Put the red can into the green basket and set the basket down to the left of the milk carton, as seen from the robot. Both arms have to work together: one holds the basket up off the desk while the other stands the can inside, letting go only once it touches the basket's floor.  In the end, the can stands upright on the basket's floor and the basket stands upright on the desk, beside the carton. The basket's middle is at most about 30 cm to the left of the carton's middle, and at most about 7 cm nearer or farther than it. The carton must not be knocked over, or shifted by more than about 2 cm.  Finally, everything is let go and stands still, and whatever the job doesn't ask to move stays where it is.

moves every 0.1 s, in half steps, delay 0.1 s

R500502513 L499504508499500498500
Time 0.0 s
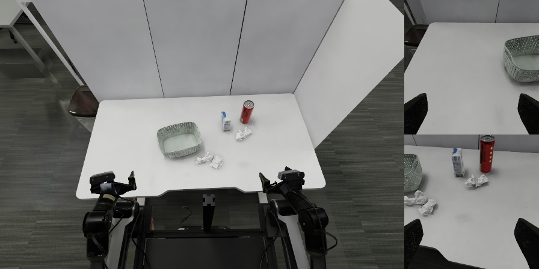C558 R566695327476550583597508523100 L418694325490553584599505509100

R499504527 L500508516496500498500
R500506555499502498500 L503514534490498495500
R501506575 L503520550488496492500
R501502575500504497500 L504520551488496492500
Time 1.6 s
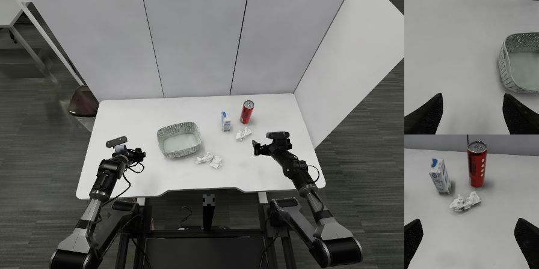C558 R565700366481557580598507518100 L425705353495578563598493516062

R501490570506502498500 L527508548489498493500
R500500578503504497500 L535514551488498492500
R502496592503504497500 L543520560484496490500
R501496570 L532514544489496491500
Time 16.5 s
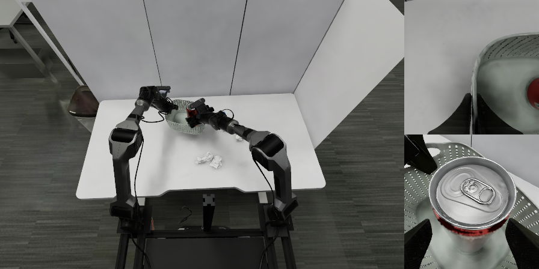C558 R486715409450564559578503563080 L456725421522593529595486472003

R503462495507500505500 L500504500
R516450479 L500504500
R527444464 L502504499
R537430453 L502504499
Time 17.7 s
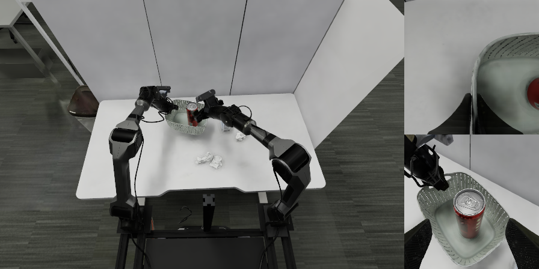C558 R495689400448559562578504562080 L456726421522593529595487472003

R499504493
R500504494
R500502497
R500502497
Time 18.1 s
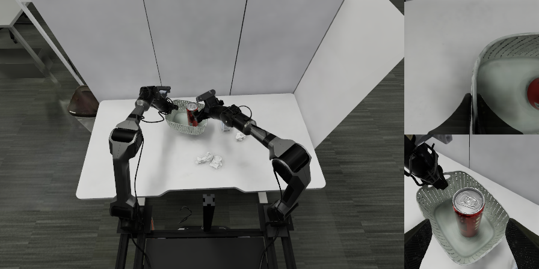C558 R495690400449560562579503562080 L456726421522593529595487472003

hold
L500504500
L500508500
L500520500
L500532500
L499544498
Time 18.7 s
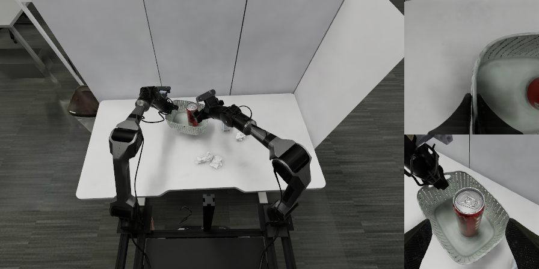C558 R495689400449560562579503562080 L456727421522593529595486472003

L499546498
L499542498
L499530498
L499524498
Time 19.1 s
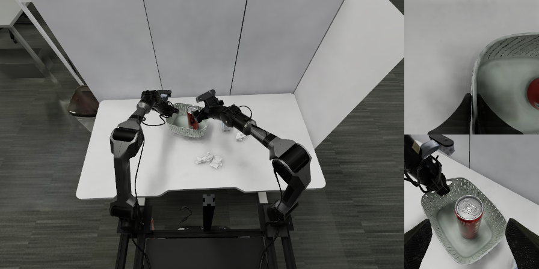C558 R495690400449560562579503562080 L456733421522593529595486472003

L499522498
L499522498
L500524497
L500520497
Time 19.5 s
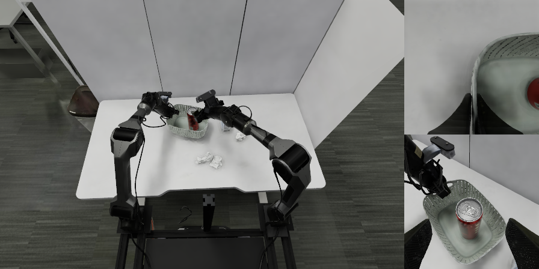C558 R495690400449560562579503562080 L456736421522593529595486472003

L497518497
L497518497
L497514497500500500533
L499512496500500500533
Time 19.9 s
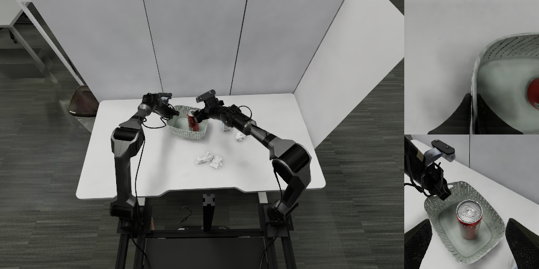C558 R495690400449560562579503562080 L456737422523593530595486472008

L498512494500500503522
L492518491497502505500
L490522488495502507500
L488522486495502507500
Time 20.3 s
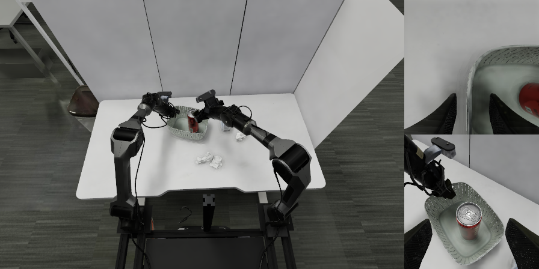C558 R495690400449560562579503562080 L457736423524592532595484473035

L490522488495502507500
L492516491497502505500
L495510497
L497506497
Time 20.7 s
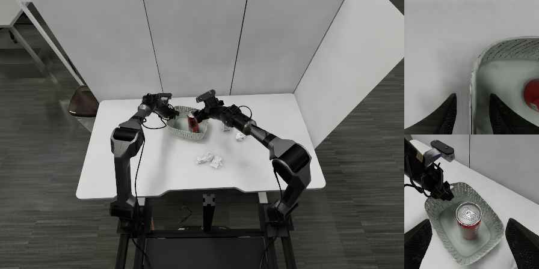C558 R495690400449560562579503562080 L456738421523593530595486473035

L499504498
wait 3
L499494498
L496486495
L491466489
L487444482
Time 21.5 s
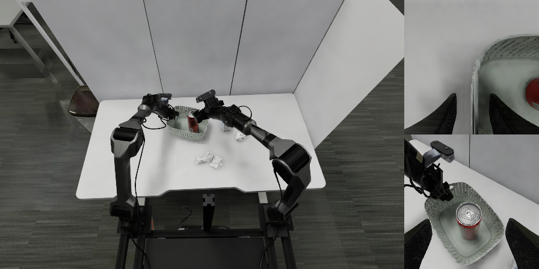C558 R495690400449560562579503562080 L456738421522593530595486473035

L482418473
L476404468
L476410468
L478422471
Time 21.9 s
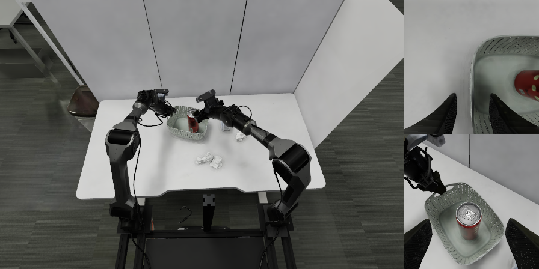C558 R495690400449560562579503562080 L453725418522593531595486472035

L487450482
L495470491
L497482497
L499486498
